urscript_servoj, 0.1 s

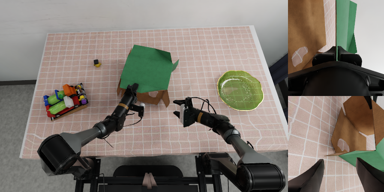R joints 0 72 -19 -86 -42 -10, 249 -149 109, 53 66 -54, 69 4 73, 54. L joints -44 93 -37 -31 -39 106, 351 41 152, 87 -40 -29, 27 -10 96, 3. Camera -6 1 915, 37 0 -93, -4 -100 -2
servoj([-0.0050, 1.2496, -0.3258, -1.4929, -0.7326, -0.1700]) # right
rq_move(116) # right
servoj([-0.7762, 1.6226, -0.6408, -0.5465, -0.6811, 1.8436]) # left
rq_move(248) # left

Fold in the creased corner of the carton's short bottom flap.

servoj([0.0574, 1.3216, -0.3436, -1.3261, -0.6407, -0.2620]) # right
rq_move(118) # right
rq_move(255) # left
